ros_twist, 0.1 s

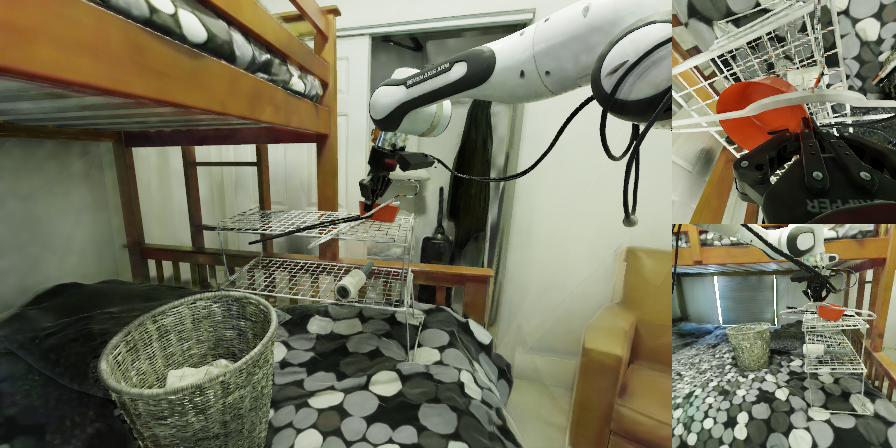R 785 1 419, 32 9 -94, -35 94 -3, 5. Camera 82 521 556, 84 -50 -21, -51 -86 0

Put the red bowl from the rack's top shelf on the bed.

twist: {linear: {x: 0.040, y: -0.027, z: 0.041}, angular: {x: 0.64, y: -0.27, z: 0.05}}
gripper: {position: 0.000}
